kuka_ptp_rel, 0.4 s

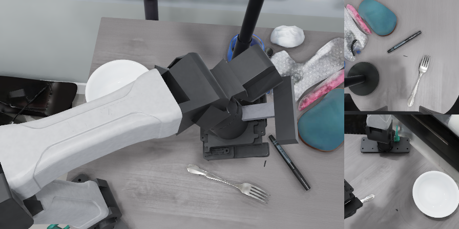R joints -14 73 65 -57 8 28, 253 -66 159, 37 -24 -90, -68 -73 -8, 52. Camera 35 -182 791, 27 30 -92, 75 -66 0

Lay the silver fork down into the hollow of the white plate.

PTP_REL {A1 -2.63, A2 4.18, A3 0.63, A4 -1.19, A5 0.56, A6 4.58}
GRIP(55.4)
